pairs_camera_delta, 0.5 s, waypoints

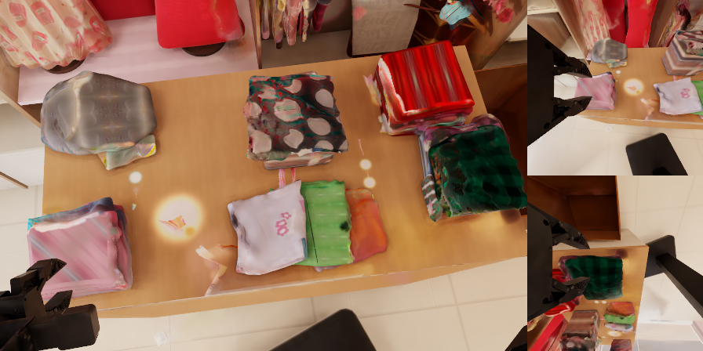R 608 -39 926, -47 32 82, -88 -7 -48, 69. L -353 182 730, -4 -16 99, 13 98 17, 47. Camera 1004, -2 -32 -95

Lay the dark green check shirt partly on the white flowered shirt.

R: position x=-26 y=+16 z=+47 rotation rx=+0.0 ry=+0.3 rz=+0.9 grip=+1 | L: position x=+0 y=+0 z=-1 rotation rx=+0.0 ry=+0.2 rz=+0.0 grip=+1
